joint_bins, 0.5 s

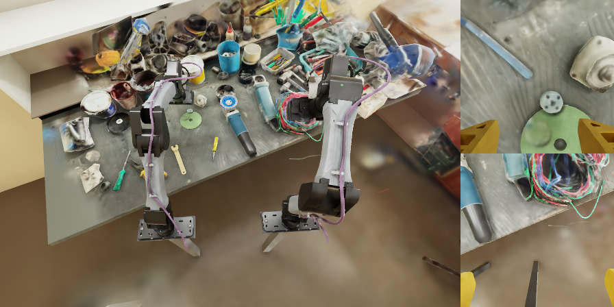R joints -13 77 97 -84 -7 -11, 269 -277 308, 44 1 -90, -1 -100 -2, 93. L joints -6 132 112 -44 -1 -1, 551 175 86, 45 -3 -89, -9 -100 -1, 54. Camera -197 -13 925, 48 -1 -88, -6 -100 -2

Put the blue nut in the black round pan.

128 128 128 128 128 128 255 128 129 128 129 128 129 148
